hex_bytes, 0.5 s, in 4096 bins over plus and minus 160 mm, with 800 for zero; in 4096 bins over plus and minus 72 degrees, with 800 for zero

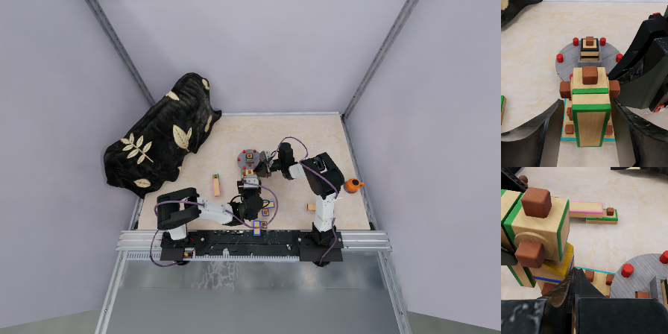R -15 886 444, -97 7 -21, -21 -2 98, 1. L -25 835 396, -4 6 100, 100 1 4, 47. Camera 979, -2 88 48, 100 2 0

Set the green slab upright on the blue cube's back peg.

800800800800800800FB47928266DE79A81C7B973D
